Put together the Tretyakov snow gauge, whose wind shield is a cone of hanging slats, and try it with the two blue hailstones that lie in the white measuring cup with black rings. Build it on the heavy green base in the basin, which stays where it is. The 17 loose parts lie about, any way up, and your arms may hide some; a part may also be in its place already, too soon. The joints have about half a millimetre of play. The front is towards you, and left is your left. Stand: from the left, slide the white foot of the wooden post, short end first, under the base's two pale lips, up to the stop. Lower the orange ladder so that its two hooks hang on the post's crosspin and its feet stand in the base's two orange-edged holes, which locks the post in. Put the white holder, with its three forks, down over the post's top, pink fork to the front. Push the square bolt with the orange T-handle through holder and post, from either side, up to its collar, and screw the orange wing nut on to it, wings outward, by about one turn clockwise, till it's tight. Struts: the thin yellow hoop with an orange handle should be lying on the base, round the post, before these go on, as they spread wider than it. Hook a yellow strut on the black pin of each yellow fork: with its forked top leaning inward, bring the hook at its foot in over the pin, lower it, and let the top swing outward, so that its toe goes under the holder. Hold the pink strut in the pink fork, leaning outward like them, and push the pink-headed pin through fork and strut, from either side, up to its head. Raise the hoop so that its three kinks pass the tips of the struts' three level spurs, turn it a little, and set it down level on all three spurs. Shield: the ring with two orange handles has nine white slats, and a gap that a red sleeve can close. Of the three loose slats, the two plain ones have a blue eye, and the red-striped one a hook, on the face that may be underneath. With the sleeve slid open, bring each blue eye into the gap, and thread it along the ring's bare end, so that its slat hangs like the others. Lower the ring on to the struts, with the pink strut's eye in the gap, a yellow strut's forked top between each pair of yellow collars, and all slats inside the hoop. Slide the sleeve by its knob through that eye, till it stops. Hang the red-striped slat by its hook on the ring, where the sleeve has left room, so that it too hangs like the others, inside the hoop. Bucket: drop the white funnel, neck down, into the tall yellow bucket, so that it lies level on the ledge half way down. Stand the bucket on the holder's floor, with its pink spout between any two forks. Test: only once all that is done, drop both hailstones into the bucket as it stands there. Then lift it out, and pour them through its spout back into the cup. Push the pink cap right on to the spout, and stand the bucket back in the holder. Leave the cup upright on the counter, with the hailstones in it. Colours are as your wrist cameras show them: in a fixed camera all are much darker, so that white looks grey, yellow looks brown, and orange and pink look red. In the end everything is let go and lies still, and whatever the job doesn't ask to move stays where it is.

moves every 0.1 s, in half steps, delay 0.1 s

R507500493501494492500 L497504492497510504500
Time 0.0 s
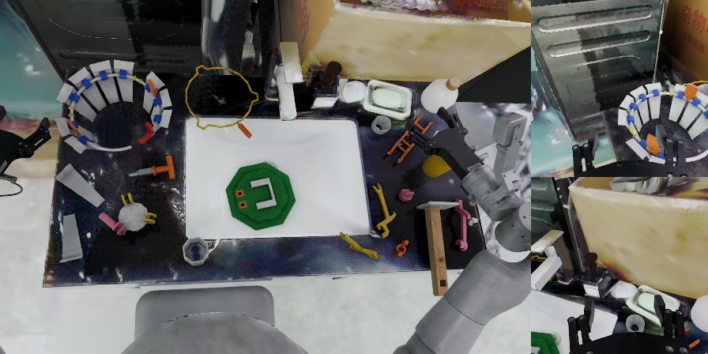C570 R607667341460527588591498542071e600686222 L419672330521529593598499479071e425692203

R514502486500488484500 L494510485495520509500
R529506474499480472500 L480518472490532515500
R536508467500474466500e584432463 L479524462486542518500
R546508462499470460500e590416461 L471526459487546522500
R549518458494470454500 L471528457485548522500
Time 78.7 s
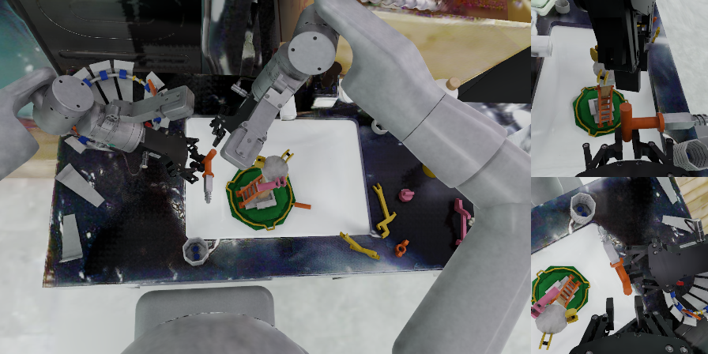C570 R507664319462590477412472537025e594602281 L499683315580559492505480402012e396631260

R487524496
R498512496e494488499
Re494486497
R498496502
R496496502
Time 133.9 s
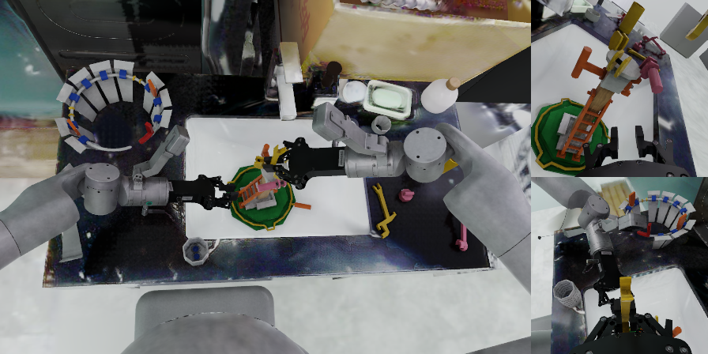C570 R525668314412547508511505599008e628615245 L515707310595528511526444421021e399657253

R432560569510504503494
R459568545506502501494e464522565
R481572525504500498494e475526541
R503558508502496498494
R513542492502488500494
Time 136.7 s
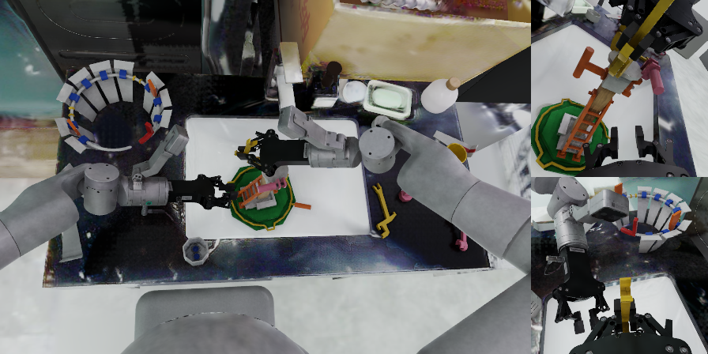C570 R517686324411544511511496599008e619616262 L515707310595528512526444421021e399657252

R500498502496506500494
R500498502498506500494
R500498502498506500494
R502498502498506500494
R504500503498508500494
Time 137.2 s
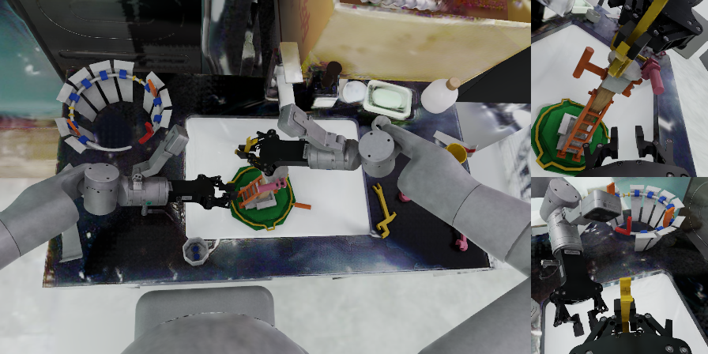C570 R517686325412545515516499599008e620616261 L515707310595528512526444421021e399657252

R506500503498508500494
R506500503498506502494
R504500503498506502494
R505500505498508500494
hold
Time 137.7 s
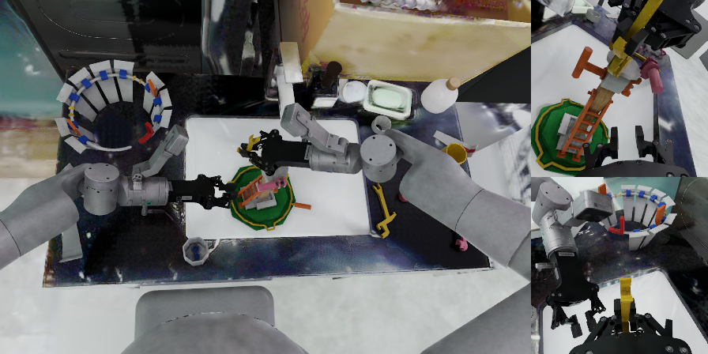C570 R518686326412544520522501598008e621616260 L515707310595528512526444421021e399657252

hold
hold
hold
R504500500
R506502497500500498494
R508504497
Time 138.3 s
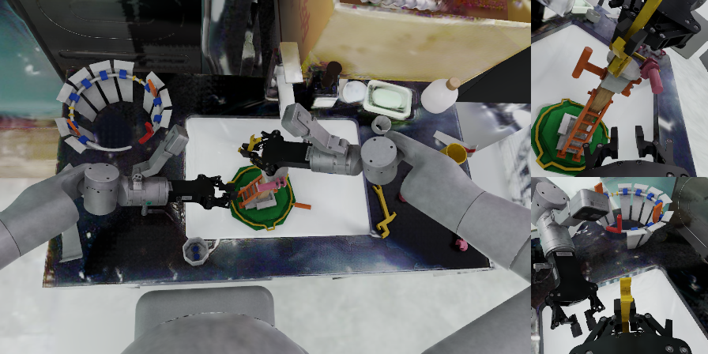C570 R519686326413545521524501597008e622616259 L515707310595528512526444421021e399657252

R506502497501500496494
R502506498
R498508500
R496512500
R496514500
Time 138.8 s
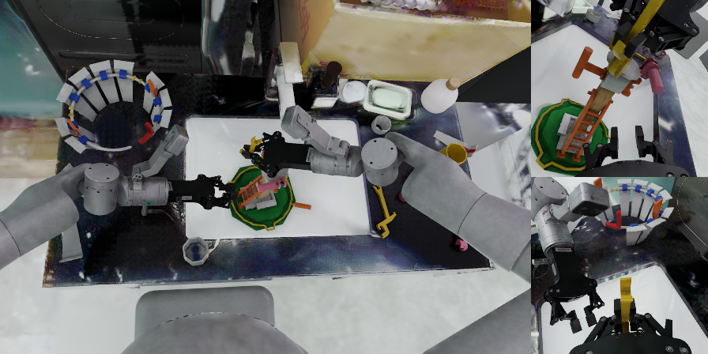C570 R519687326414546521524500597008e622616259 L515707310595528512526444421021e399657252

R496514500497500492494
R496512500496500486494
R494510499495498478494
R494512499493498473494
R496510500495500474494
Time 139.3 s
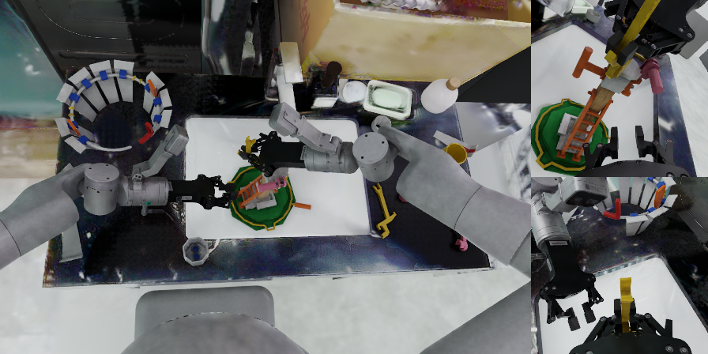C570 R518690326420556520524500597008e620614261 L515707310595528512526444421021e399657252

R496510499496500480494
R498508498496498486494
R498506498499498488494e497508506
R500506500499500492494e502514502
R498504498
